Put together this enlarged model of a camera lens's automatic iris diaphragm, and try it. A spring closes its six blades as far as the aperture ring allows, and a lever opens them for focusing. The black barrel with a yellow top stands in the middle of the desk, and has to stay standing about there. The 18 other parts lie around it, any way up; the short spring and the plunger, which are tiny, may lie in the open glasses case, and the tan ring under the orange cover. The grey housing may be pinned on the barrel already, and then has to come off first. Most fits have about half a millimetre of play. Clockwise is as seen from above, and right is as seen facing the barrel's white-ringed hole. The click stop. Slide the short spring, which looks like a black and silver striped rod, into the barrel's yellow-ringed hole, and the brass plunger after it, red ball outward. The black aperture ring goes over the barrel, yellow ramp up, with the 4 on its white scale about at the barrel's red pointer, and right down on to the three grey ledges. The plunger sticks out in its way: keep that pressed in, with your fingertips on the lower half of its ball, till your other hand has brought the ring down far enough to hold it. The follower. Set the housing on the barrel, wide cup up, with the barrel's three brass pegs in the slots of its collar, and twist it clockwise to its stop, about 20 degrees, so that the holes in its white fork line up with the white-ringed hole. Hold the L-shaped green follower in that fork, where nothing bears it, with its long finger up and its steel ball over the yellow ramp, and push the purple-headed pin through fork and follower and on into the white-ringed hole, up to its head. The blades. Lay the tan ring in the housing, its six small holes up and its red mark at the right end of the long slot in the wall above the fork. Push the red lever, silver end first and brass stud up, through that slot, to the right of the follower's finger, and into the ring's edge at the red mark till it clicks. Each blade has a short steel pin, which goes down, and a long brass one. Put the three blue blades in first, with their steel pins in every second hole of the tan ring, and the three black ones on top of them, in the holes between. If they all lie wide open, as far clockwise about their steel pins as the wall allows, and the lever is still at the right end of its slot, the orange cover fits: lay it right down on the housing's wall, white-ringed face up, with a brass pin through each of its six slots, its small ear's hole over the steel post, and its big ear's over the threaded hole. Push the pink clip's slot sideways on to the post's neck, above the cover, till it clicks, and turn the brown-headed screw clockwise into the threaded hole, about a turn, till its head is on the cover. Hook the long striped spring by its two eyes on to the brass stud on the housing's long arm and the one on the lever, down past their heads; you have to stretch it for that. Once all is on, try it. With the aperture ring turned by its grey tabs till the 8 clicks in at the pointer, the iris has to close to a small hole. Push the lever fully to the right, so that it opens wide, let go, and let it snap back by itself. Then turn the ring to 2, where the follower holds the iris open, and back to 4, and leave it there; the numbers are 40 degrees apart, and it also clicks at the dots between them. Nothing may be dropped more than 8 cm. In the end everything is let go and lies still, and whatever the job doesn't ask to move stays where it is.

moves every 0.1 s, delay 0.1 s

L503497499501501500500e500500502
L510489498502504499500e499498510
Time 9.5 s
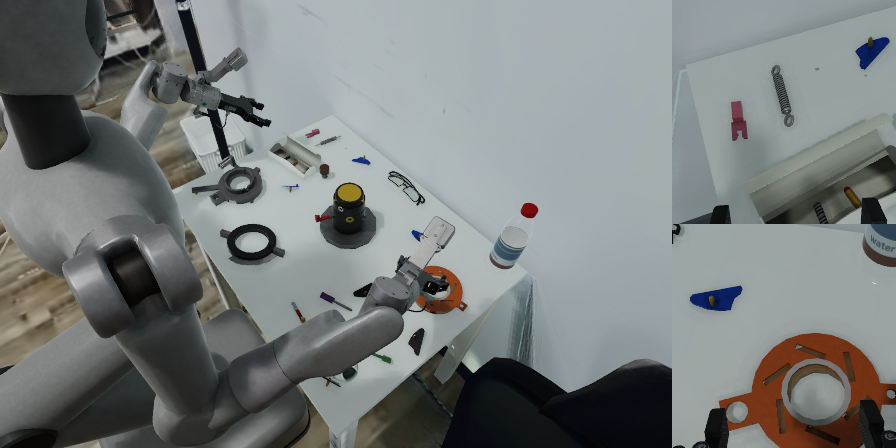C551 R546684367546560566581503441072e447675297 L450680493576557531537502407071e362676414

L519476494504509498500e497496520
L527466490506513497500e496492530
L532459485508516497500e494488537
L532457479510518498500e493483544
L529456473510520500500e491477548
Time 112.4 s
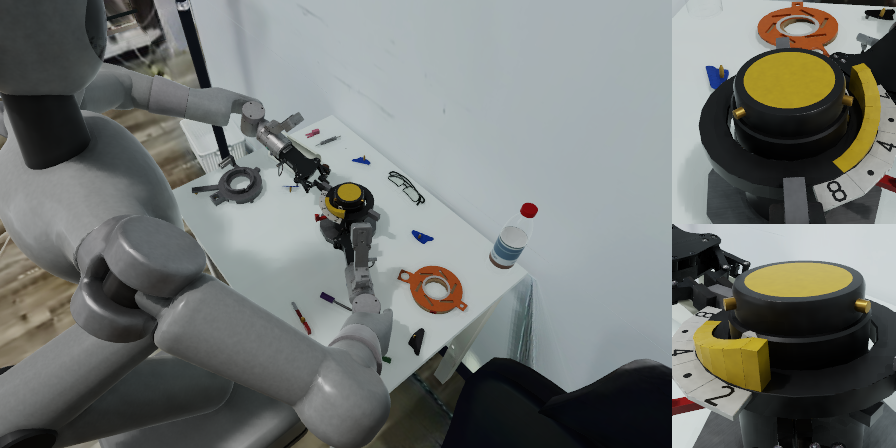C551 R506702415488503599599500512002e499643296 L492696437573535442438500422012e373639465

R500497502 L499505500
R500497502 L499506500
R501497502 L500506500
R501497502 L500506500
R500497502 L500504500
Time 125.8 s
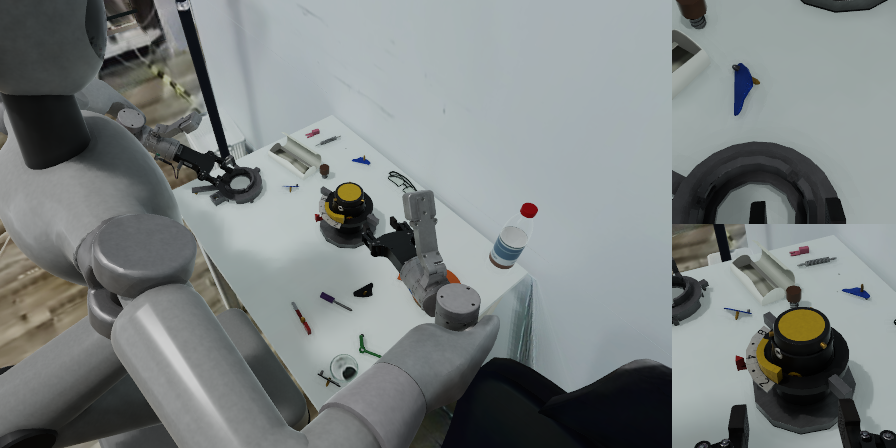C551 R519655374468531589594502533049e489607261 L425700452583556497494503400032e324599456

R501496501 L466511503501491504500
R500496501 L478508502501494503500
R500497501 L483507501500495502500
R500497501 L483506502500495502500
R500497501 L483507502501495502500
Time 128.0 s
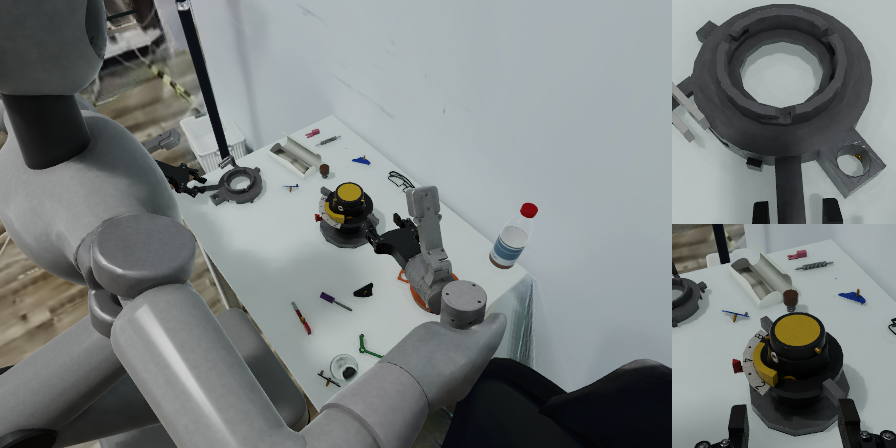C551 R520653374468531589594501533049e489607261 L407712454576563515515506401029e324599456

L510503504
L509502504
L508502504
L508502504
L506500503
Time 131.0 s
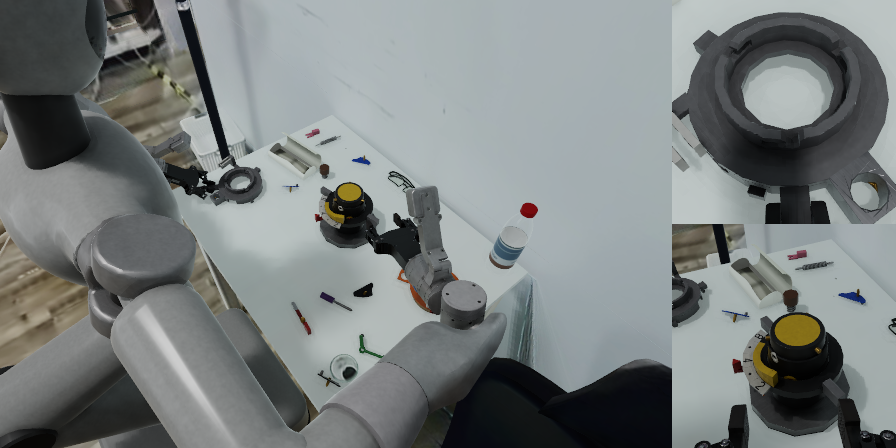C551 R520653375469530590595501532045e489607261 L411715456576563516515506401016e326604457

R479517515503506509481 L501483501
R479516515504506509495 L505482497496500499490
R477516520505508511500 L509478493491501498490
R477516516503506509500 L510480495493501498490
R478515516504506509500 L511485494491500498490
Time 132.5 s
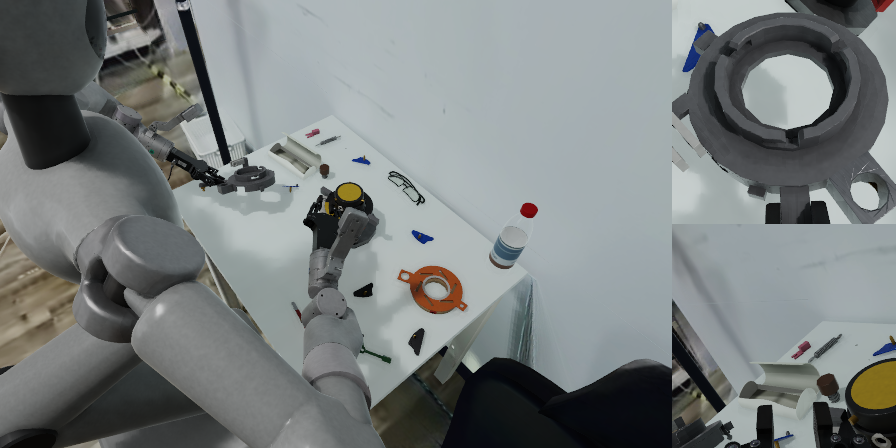C551 R492670403501496600591542501022e497624274 L425696442582555483512454412016e324597455

R500504499 L519485485482502495490
R500503499 L518485485482501495490
R500503499 L519485485483501496490
R500503499 L518485485482501496490
R500503499 L519484485482501495490
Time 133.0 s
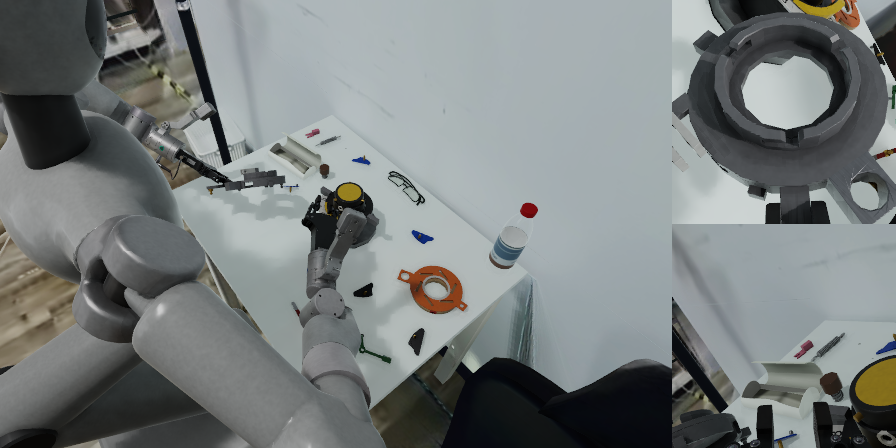C551 R491670404501496600591542501022e497624274 L433689434584541465507427432016e326603457

R500503499 L518485485482501496490
R500502500 L518485484482501496490
L518485485482501495490
L518485484482501495490
L518485485482501496490
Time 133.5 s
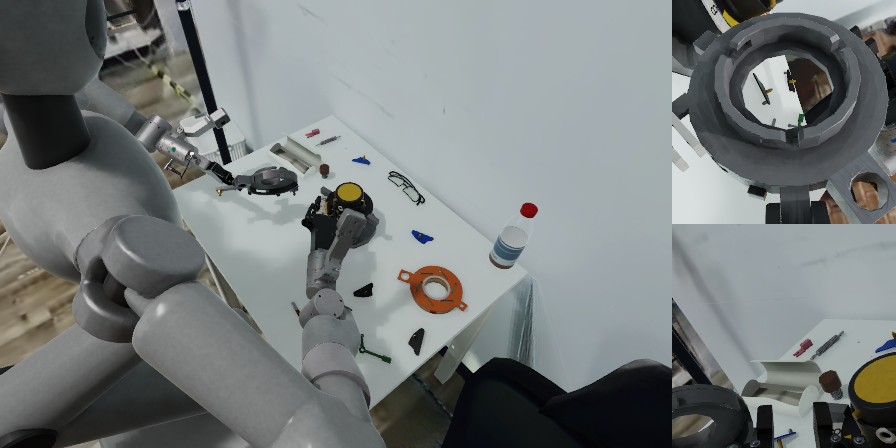C551 R491671403501496600591542501022e497625274 L442682426586521453501408460016e330612460

L518485484482501496490
L518485484482501496490
L517485484481501496490
L517485484481501495490
L516486485483501496490
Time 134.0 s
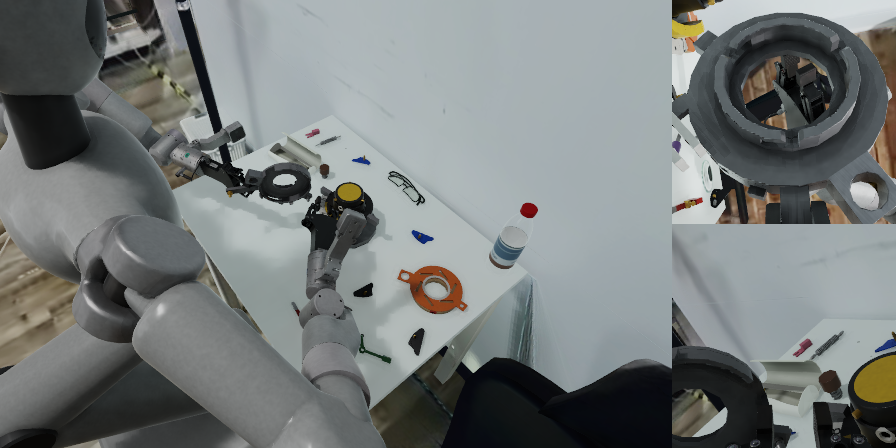C551 R491671404501496600591542500022e497625274 L451675418586499449495400493016e336623462

L513488487486501497490
L510490490489501497490
L506494495493501498490
L505495496494500498490
L506494496494500498490
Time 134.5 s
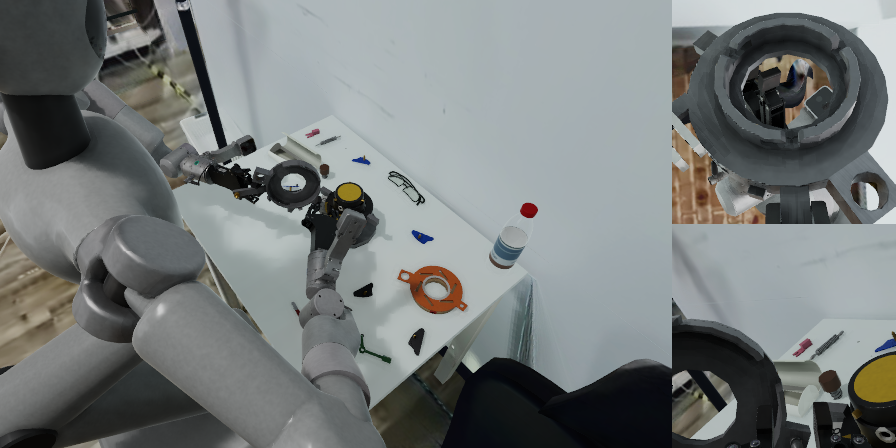C551 R491671404501496600591542500022e497625274 L456671413585485449491401514016e341631462

L506494495494500499490
L505494497495500499490
L504495496495500498490
L504495497495500498490
L504495496495500499490
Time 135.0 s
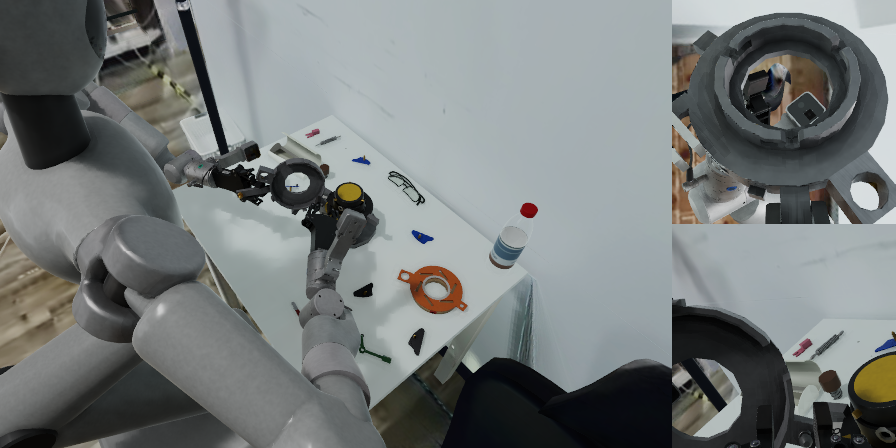C551 R491671404501496600591542500022e497625274 L459669411584479451489403523016e343634461

L503495498496500499490
L501497499
L500498500
hold
L500498500
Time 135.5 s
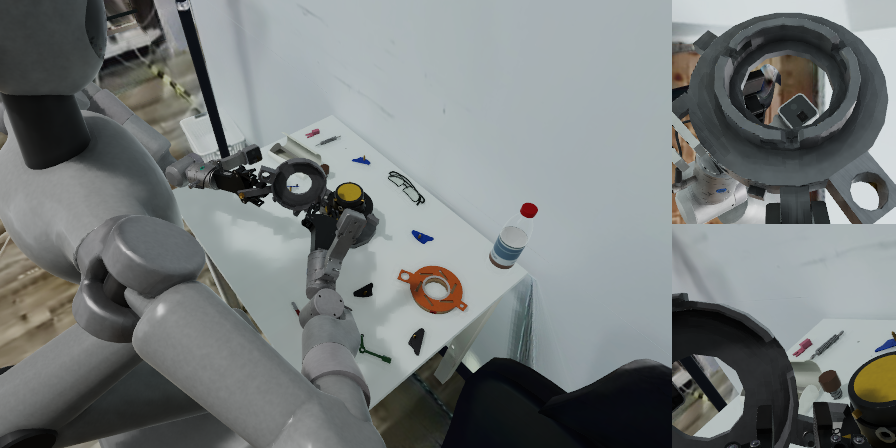C551 R491671404501496600591542500022e497625274 L459668410584476451489404527016e344635461

L500498500
L500498500
L500498500
L500498500
L501498500
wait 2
R500501506500500500495
R500501512499500500495
R500500513
R501497512
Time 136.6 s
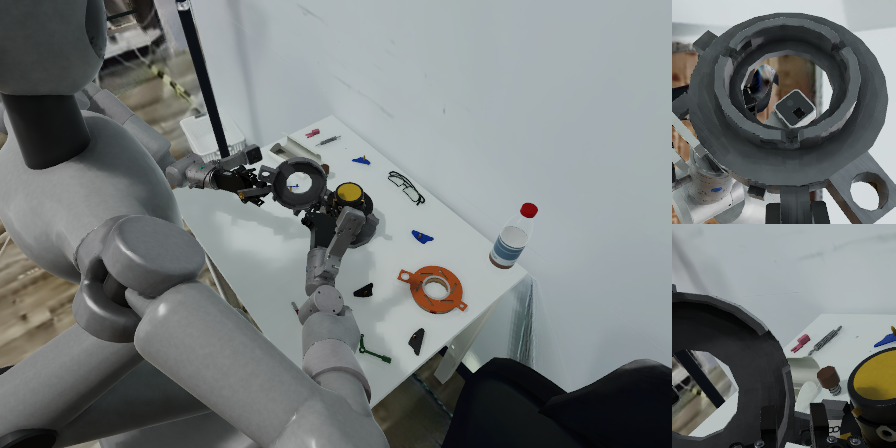C551 R491672406501498600590543500018e497626276 L459668410584476452488404527016e344636461

R501497508
R501496506501500500493
R500497507501500500493
R500497508
R499496508
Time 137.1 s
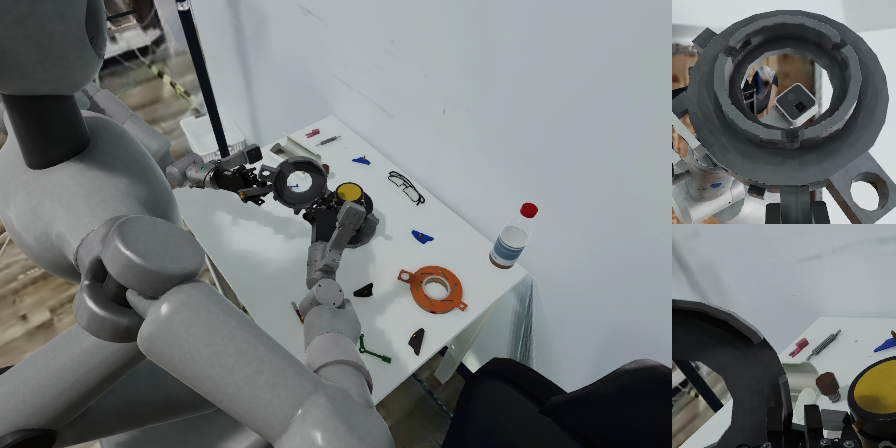C551 R492672409502498600590543499012e498628278 L460667410584476452488404527016e345636461

R499496506
R500496505
R500496505
R500496504
R500495502
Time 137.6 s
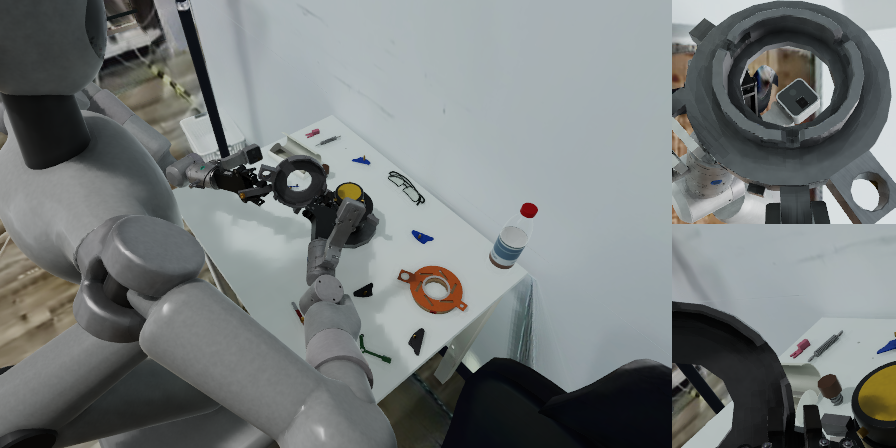C551 R491673411502498600590543499011e499628280 L460667410584476452488404527016e345636461

R500496502
R500496502
R500496502
R500496501
R500496501
R500497501
R500497501
R500497501
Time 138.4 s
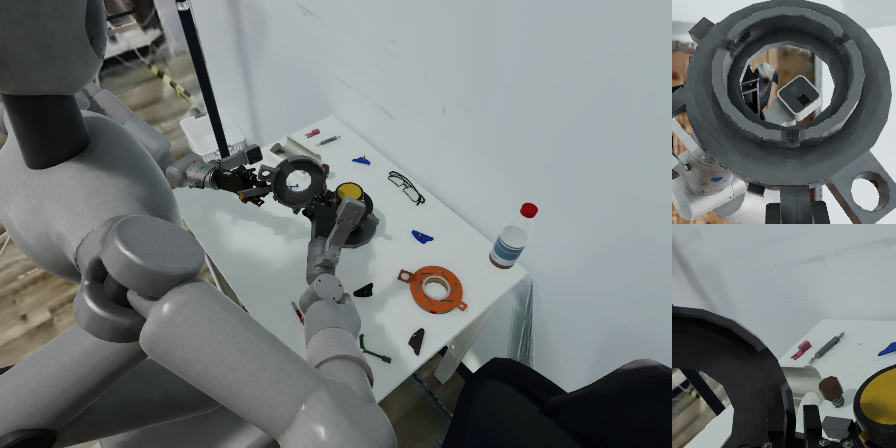C551 R491672412501498600590543500011e499629280 L459667410584476451488404527016e345636461

hold
hold
hold
R500500500500500500489
R500500500500500500489
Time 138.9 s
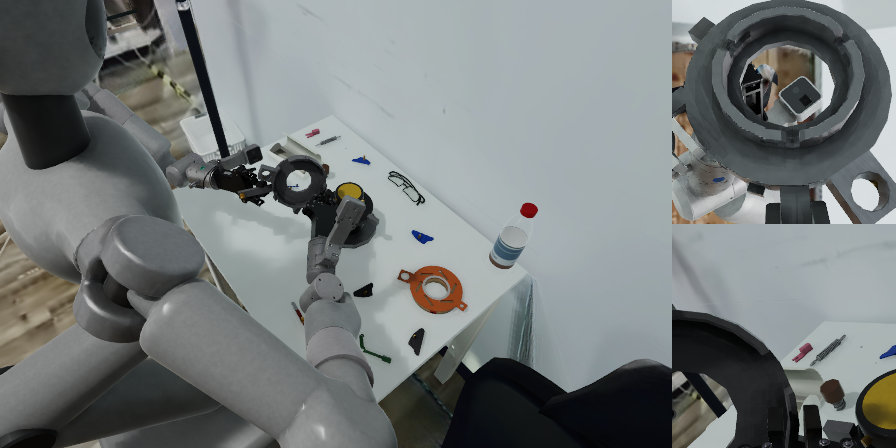C551 R491671412501497600590543500007e499628280 L460667410584476452488404527016e345636461

hold
hold
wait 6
R500500498500500500514
R500500496500500500508
R501502496499495501518
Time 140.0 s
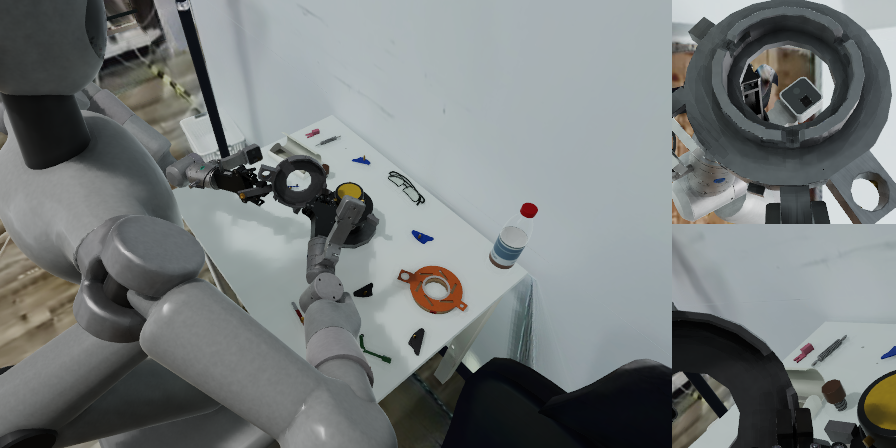C551 R491671412501497600590543500005e499628280 L460667410584476452488404527016e345636461

R502503497499490503513
R507501498500495501509
R506500499
R503501499
R503501499
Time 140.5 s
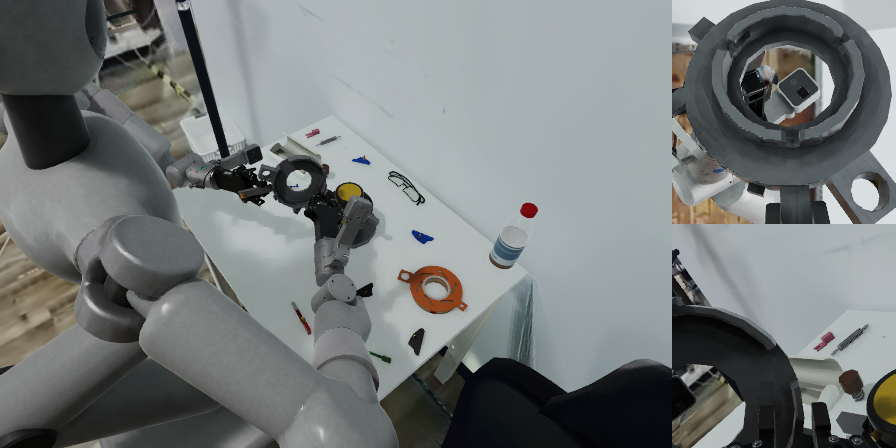C551 R491671411492497600589545508020e499627280 L460667410584476452488404527016e345636461

R503501499
R502501499
R502501499
R502501499
R502501499
R502501499
R502501499
R502501500
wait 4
R500500503500499498500
R500499505500499496500
R500498507500499497495
R500498507500499499495
R500499505
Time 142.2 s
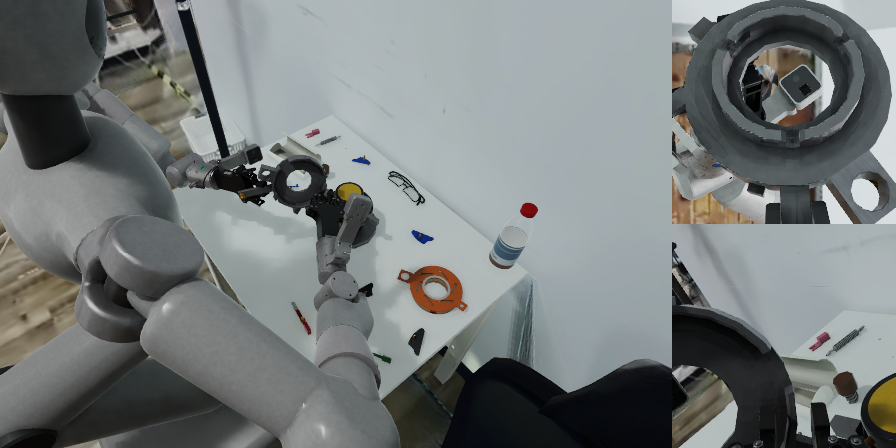C551 R492672412491498600591542509018e500627281 L460667410584476452488404527016e345636461

R499499505
R499499506
R499499505
R499499504
R500499504
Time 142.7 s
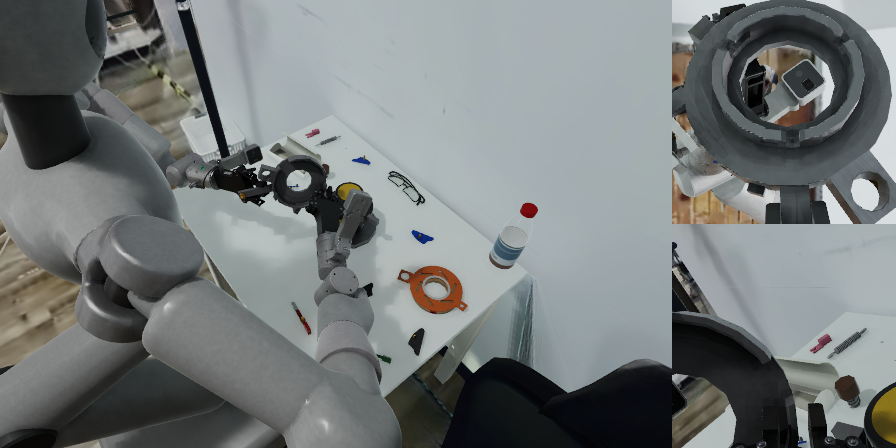C551 R491672415491498600591541509016e500628282 L460667410584476452488404527016e345636461

R500499503
hold
hold
hold
R499499501501500500484
R500499500500500500484
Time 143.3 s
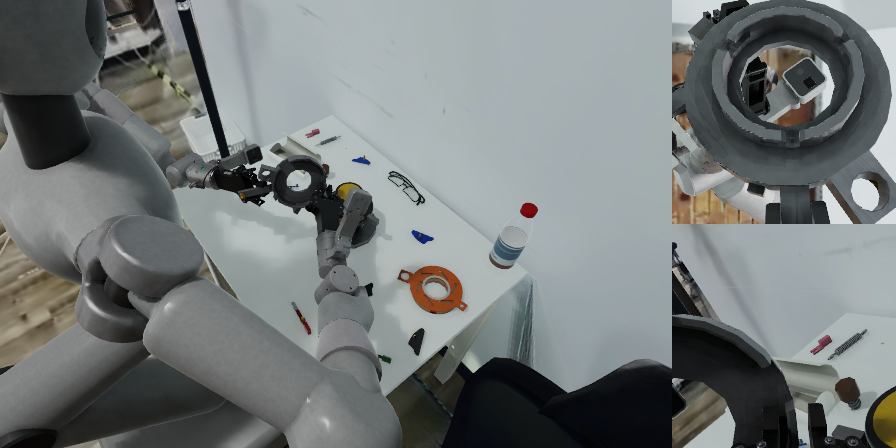C551 R491671415491498600591541509012e500628283 L460667410584476452488404527016e345636461

R500500500500500500493
R500501500500500500495
R500501499500500500495
R500500499500500500495
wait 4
L500500500500500500514
L500500500500500500507
L500501501500500500505
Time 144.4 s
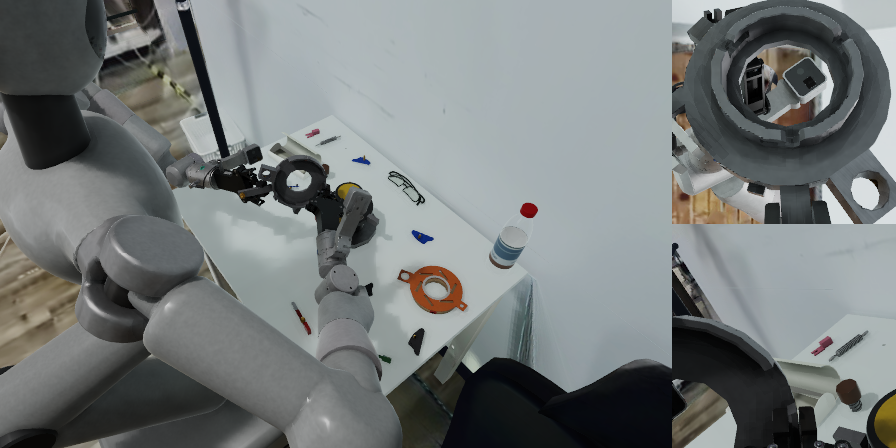C551 R491671415491498600591541510006e500629283 L460667410584476452488404527020e345636461

hold
hold
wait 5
L495501503
L490503505
L492504505
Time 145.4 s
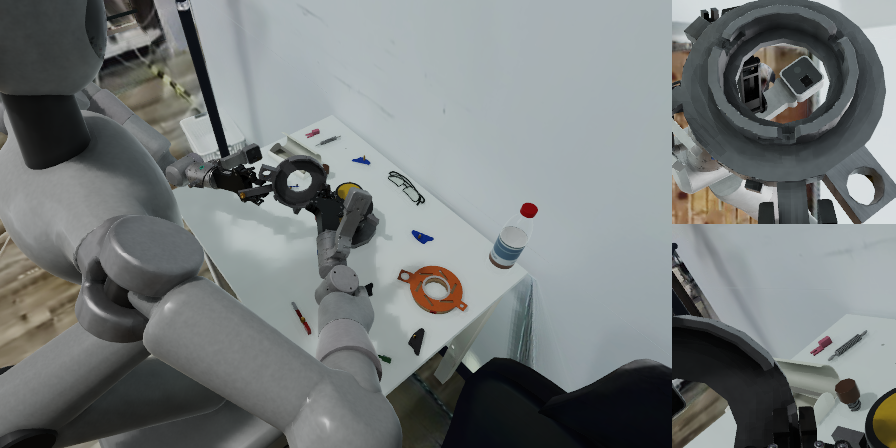C551 R492671415491498600591541509006e500628283 L458667411584475451487405527023e344635461

L492504504
L491504504
L492505504
L493504503
L493503503
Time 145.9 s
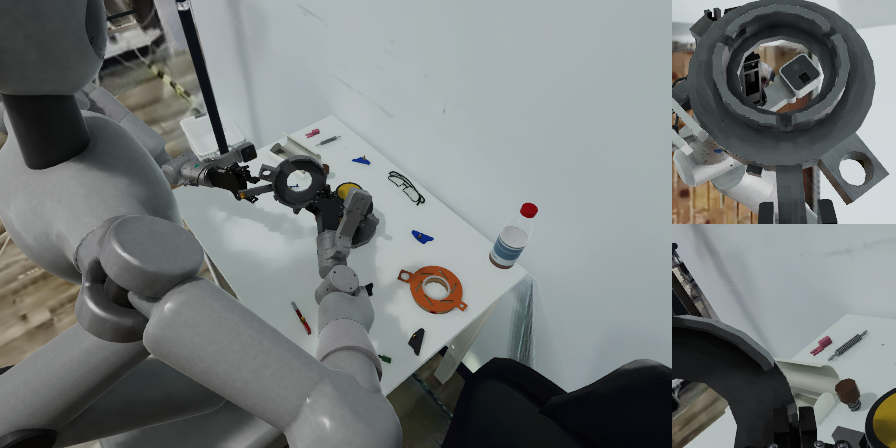C551 R492671415491498600591541509006e500628283 L455668413584475452487405527023e342633461

L493504503
L493504503
L494504502
L496503501
L498502500
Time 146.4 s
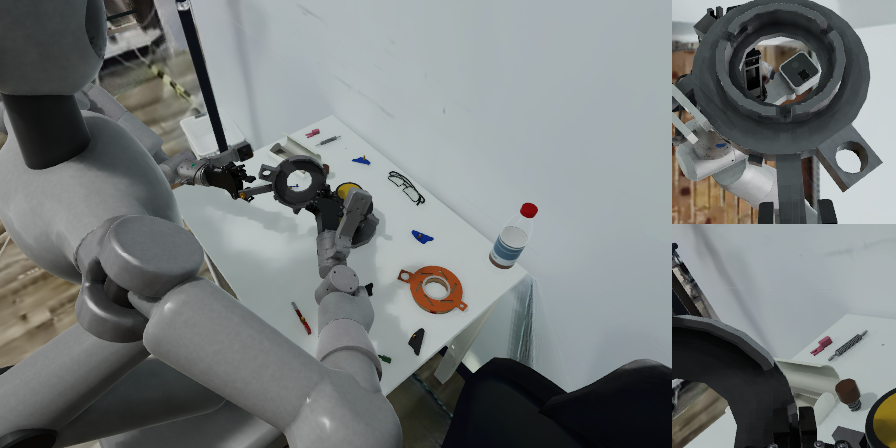C551 R491671415491498600591541509006e500628283 L453669414584475452487405527023e341632461

L499502500
L499502500
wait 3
L496500506506501499527
L493500513512501496527
L498497518516500494518
L504494518518500493500
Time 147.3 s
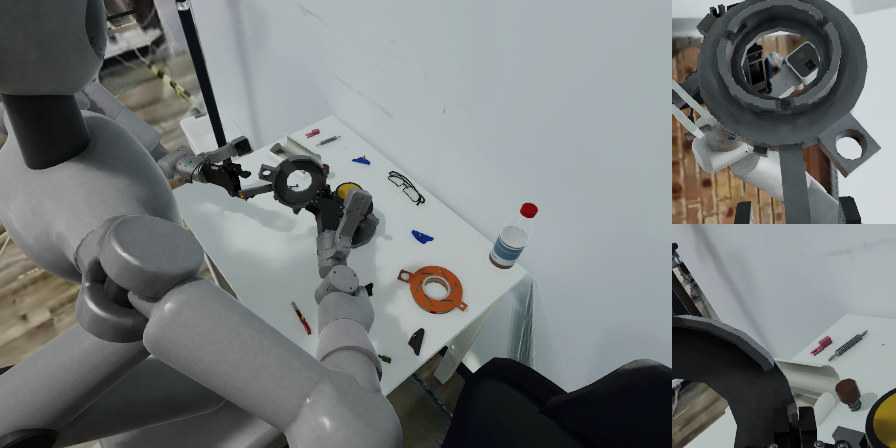C551 R491671415491498600591541509006e501628283 L450670417582478448485403516048e340630461

R506497503493500498495 L505492517519500493500
R512493505486499496495 L505492517519500493500
R519486505485499493495 L506492517519501493500
R521485506485499493495 L506493518519501493500
R520487506485499493495 L506492518519500493500
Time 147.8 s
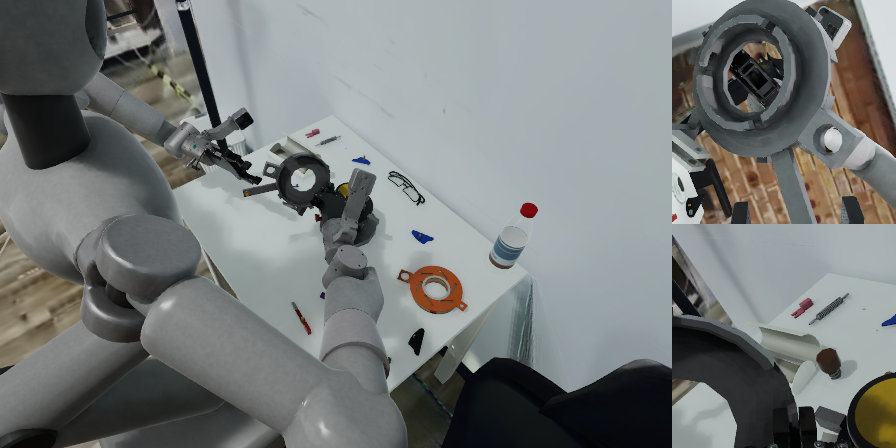C551 R494671417488519598592539503006e502622281 L452668424579488440473405484050e339625463

R520487507486499492495 L506492517518500493500
R519489507486499493495 L506492517518501493500
R519490507485499493495 L506492517519501493500
R519492508485499493495 L506492518519500493500
R520492509485499493495 L505492517518500493500
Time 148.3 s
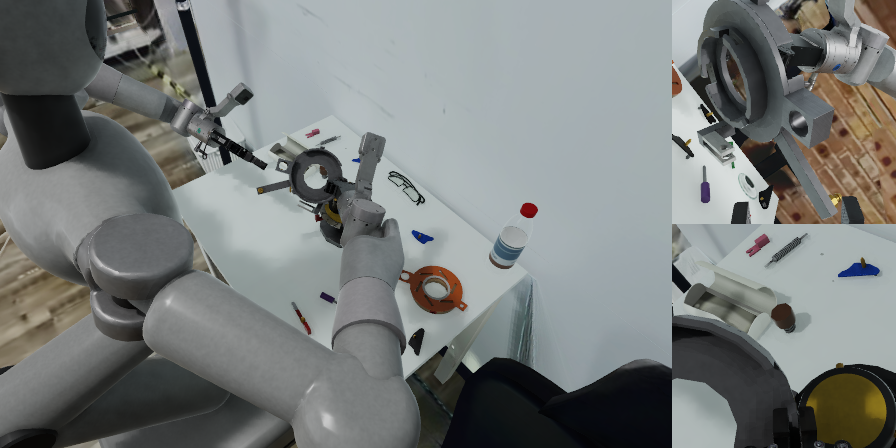C551 R502670418489549587596529496006e505615284 L453666431577500436462419455050e339622464

R519494509485498493495 L505492517518501493500
R519494509486498493495 L506491517519501493500
R519497508485499493495 L506491517519500493500
R518498509485499493495 L506491517518500492500
R517499509485498493495 L505491516518501492500
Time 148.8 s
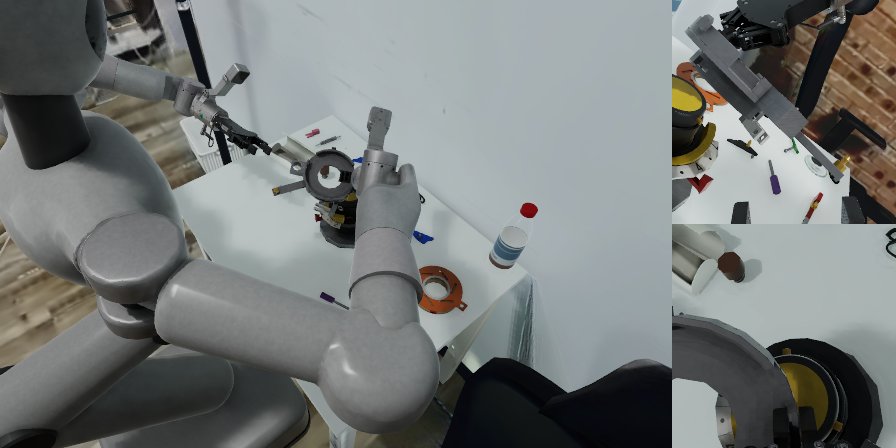C551 R510671421492573568598517492006e509609297 L455664438576512436453442433050e338618464

R518502508484498494495 L505491517519501493500
R518503508484499494495 L506491517519501493500
R517504509485499493495 L506490516518501493500
R510501507492499495495e500480526 L504492510510500495500
R509502505493499497495e498478523 L504493509508500496500
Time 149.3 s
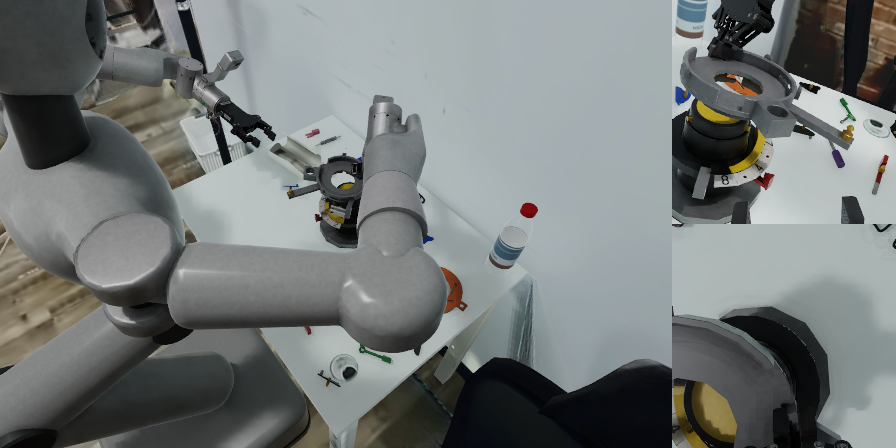C551 R517674423498589545599506492006e512604315 L457662445576523440446471421050e337616464

R514502503491499496495 L503495509511500496500
R513502505492499495495 L504492510511500495500
R508502504494500497495 L503493506507500496500
R505500502497500498495e496482513 L503494506507500497500
R503498501e496479508 L503494507508501497500
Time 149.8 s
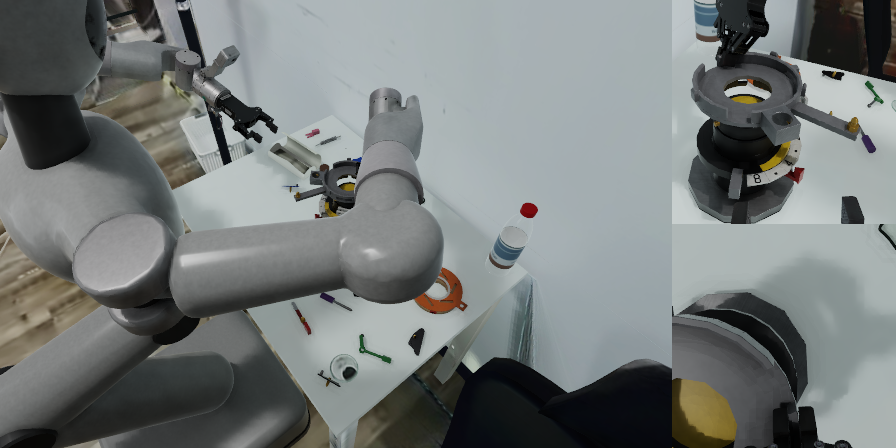C551 R520677424501594533600501493006e511598325 L458661449577528443445486418050e337615464

R506494500 L504493507508501496500
R503495501 L503494507508500496500
R502498501 L503494507507500496500
R502499500e497490504 L502494504504500498500
R502498500e497490504 L502495503
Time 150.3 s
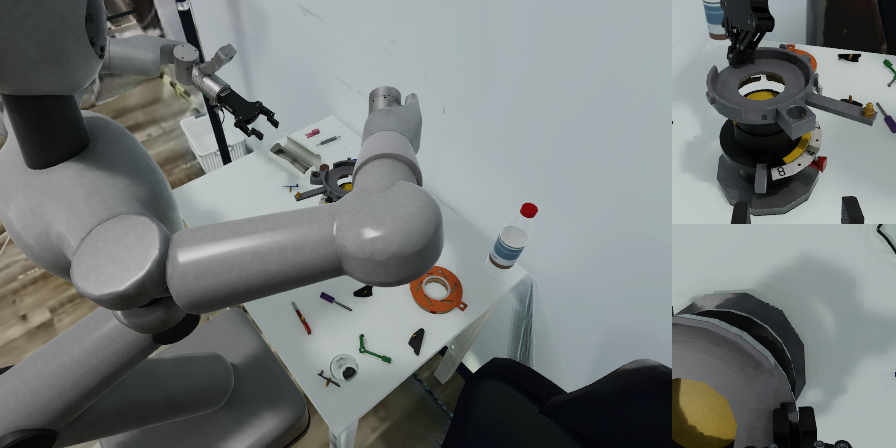C551 R521677424502594533600500494006e510593327 L458660451578531446443499418050e336614464

R504496501 L502496502
R502497501 L502496501
R502498500 L501496501
R503498500 L501496501
R503498500 L502496501
R503498500 L502496501
R503498500 L502496501
R503498500 L501496500
R503498500 L501497500
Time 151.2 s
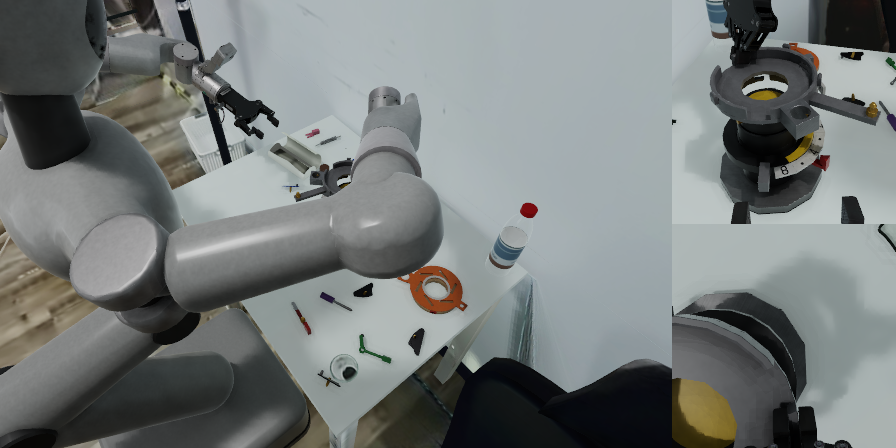C551 R521677424502595533600500494006e509591327 L459660452578532446444499417050e336614464

R503498500 L501498500
R502499500 L501498501
R502499500 L501498501
L501498501
L501498501
L501498501
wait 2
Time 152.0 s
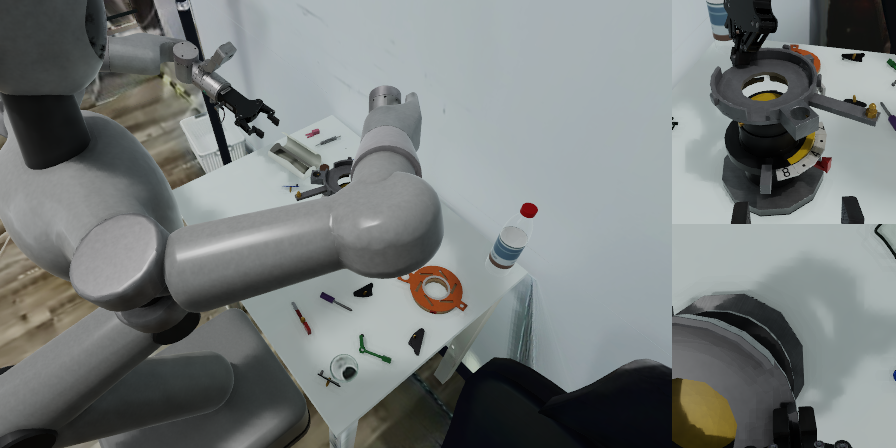C551 R521676425502594533600500493006e509590327 L459659452578531446444500417050e336614464

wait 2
R500503500
R501505500
R501505500
R499506500500501499495
R498507501e498493503
R497506501e497491504
hold
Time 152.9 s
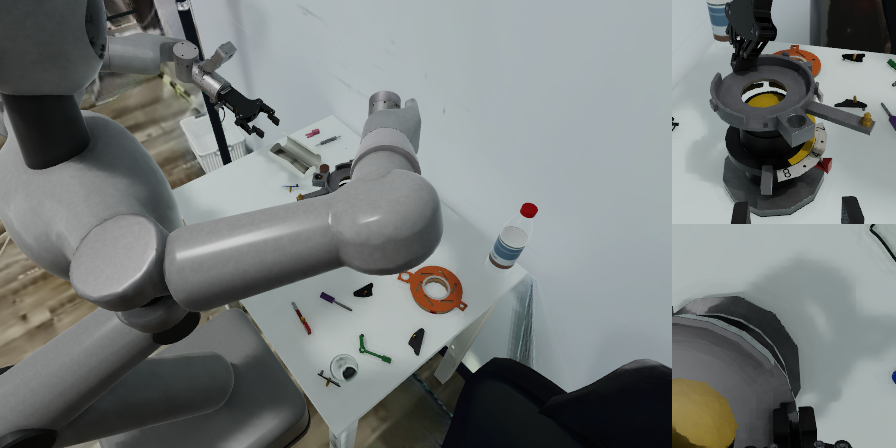C551 R522679425504594533600499492006e509590328 L459659452578531446444500417050e336614464

hold
hold
hold
hold
hold
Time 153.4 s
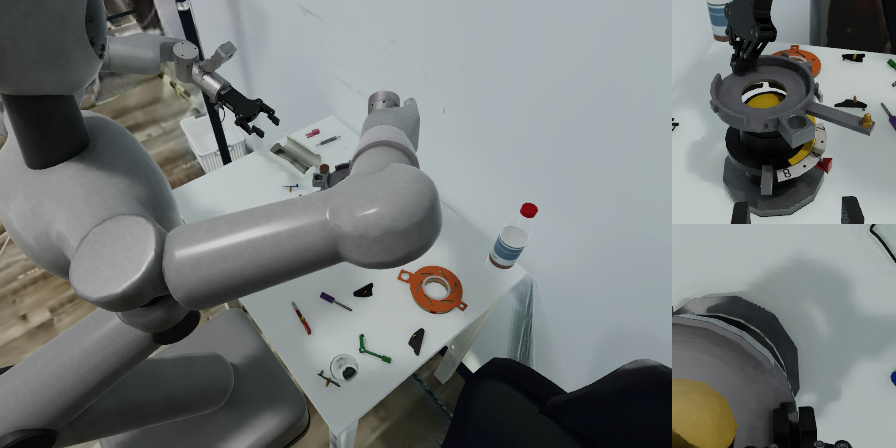C551 R522679425504594533600498492006e508589329 L459659452578531446444500417050e336614464

R499501500501499500495
R499503500
R499504498
R499505498
R499505498
R500505499e499496502
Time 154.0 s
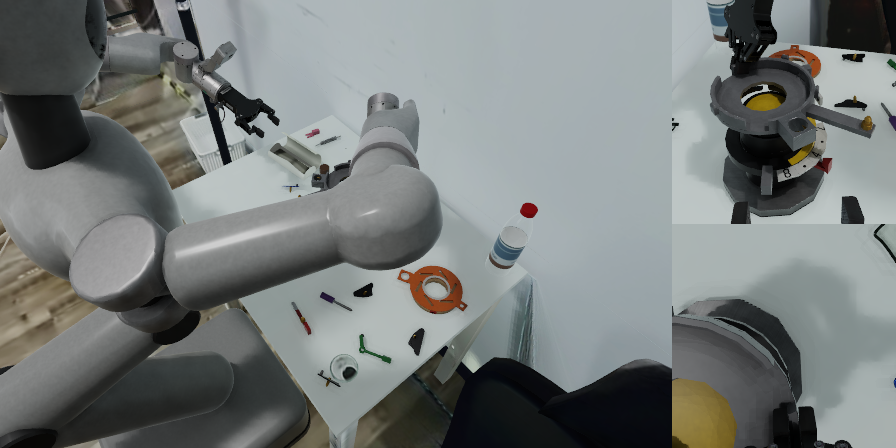C551 R521679425504594534600498493006e508589329 L459659452578531446444500417050e336614464

R499505499500500501495e498495502
R499505498
R499505498
R499505498
R499505498
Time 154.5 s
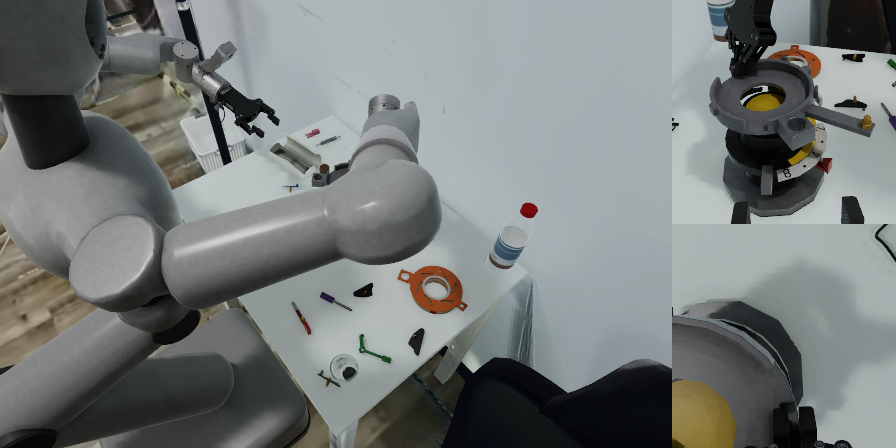C551 R522680426503594535600499493006e508588329 L459659452578531446444500417050e336614464

R499505498
R499505498
R499505498
R499505498
R499505497
R499505497
R499505497
R499505497
R499505497
R499505497
R499502498500501501495
R499500499500503501495
R500497499500504501495
R499495501501503501495
R500496501
hold
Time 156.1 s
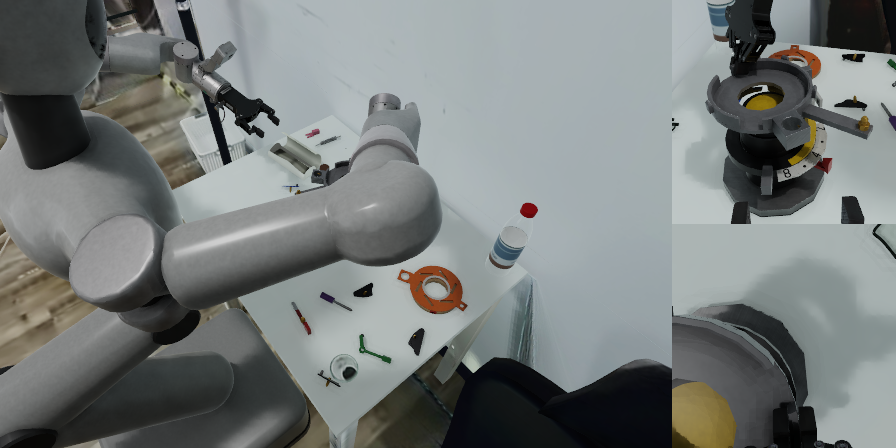C551 R521679426503594535599501489006e508588329 L459659452578531446444500417050e336614464

hold
hold
R501499498499498499495
R501499496499495497495
R500500497500496498495
R499501498
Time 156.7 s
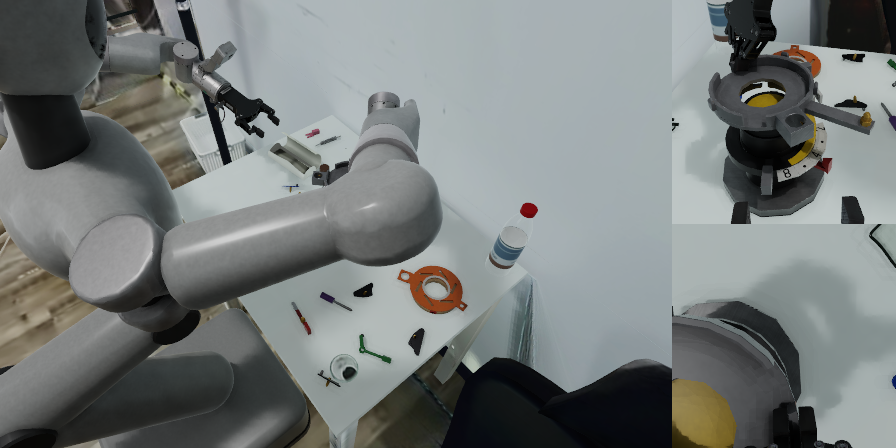C551 R522678425504594535600498492006e508587328 L459659452578531446444500417050e336614464

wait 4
R500501500
R500503500
R500504500
R499505500
R500505500499500501495
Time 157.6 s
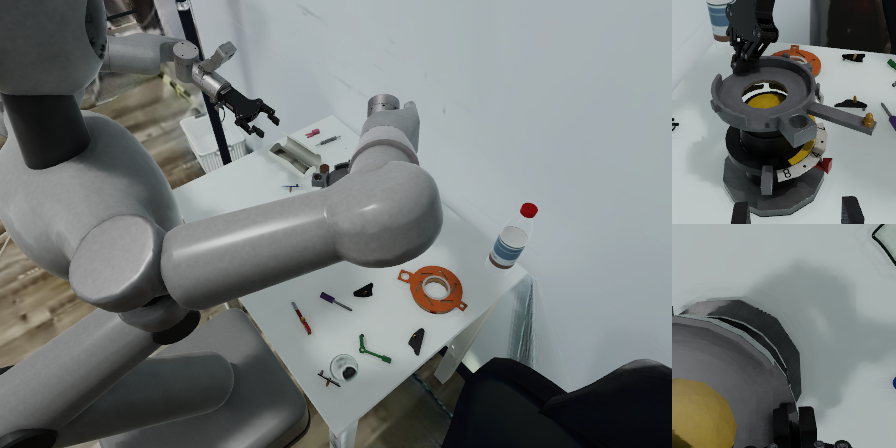C551 R522679425504593535600498493006e508587328 L459659452578531446444500417050e336614464

R500505500
R500505500
R499505500e498497504
R499504500e498497504
R499503499
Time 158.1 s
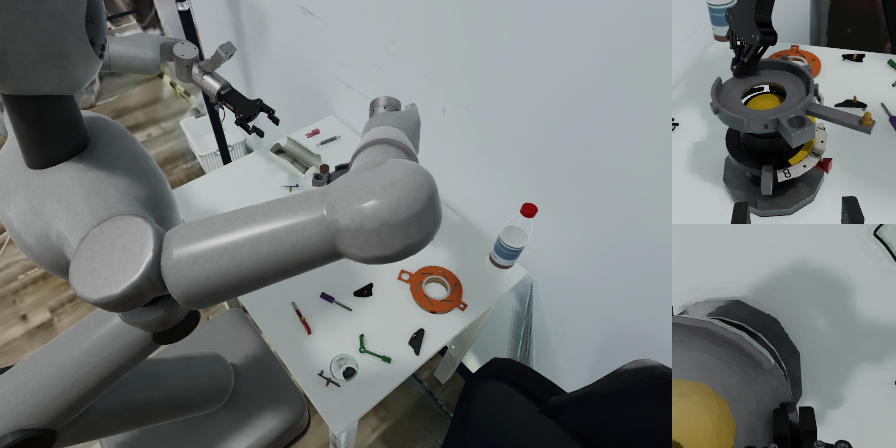C551 R522680425503594535600499493006e508587329 L459659452578531446444500417050e336614464

R498503499
R498503499
R498503499
R498503499
R498503499
R498503499
R498503499
R498502499
R498502499
R498502499
R498502499
R498502499
R498501499
R498500499
R498499499501500500495
R499497501
R498496501
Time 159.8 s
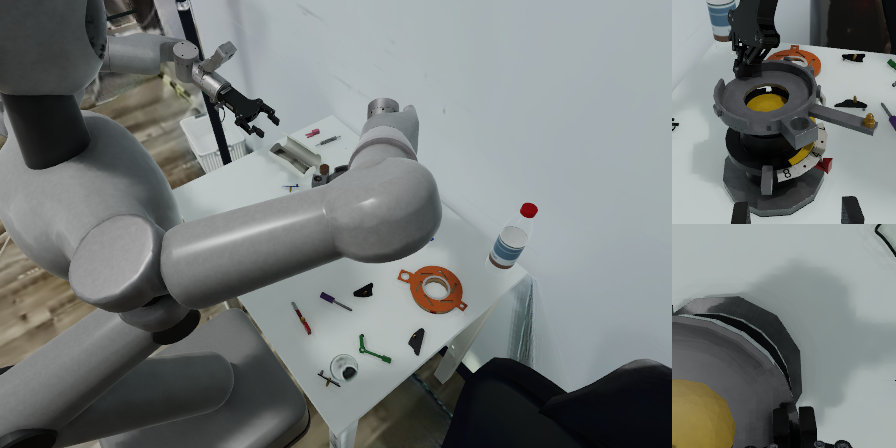C551 R522681424504594535600499493006e508587329 L459659452578531446444500417050e336614464

R499496501
R500496501
R501497502
R502497503
R501497503
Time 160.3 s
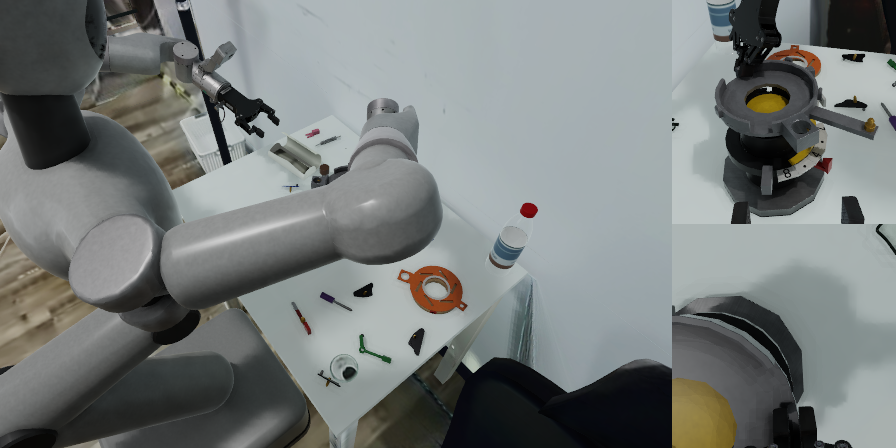C551 R521681424503594535600499493006e508587328 L459659452578531446444500417050e336614464

R501498503
R500498503
R500498503
R499498503
R499499502
R500499502
